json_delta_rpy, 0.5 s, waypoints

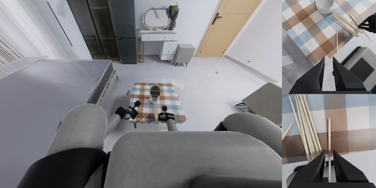R 433 -150 20, 41 -7 -91, -17 -99 0, 22. L 434 108 123, 41 -38 -83, -68 -73 -1, 22. Base. Camera 64 59 772, 69 1 -73, 0 -100 -1

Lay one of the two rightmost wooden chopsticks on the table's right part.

{"right": {"position": {"x": 0.2, "y": 0.2, "z": -6.6}, "rotation": {"roll": -0.2, "pitch": 0.0, "yaw": 0.0}, "grip": 0.25}, "left": {"position": {"x": 0.2, "y": 0.1, "z": 0.2}, "rotation": {"roll": 0.0, "pitch": -0.1, "yaw": 0.0}}, "base": {"forward": -0.1, "left": 0.0, "turn_left": 0.0}}
